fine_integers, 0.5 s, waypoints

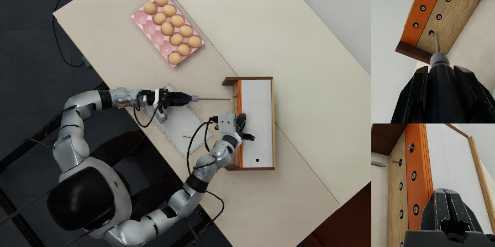R 475 -53 130, 79 35 -50, 60 -57 56, 0. L 360 99 67, 81 -58 -6, -31 -34 -89, 26. Camera 288 -3 1221, 2 3 -100, 83 -56 0
47474,-5262,12999,22058,13811,14838,0,35991,9871,6687,-13598,15758,-18963,2595

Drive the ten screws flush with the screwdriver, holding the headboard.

46827,-5189,11447,22589,13973,14334,0,36232,10393,7163,-24004,8214,-23962,0
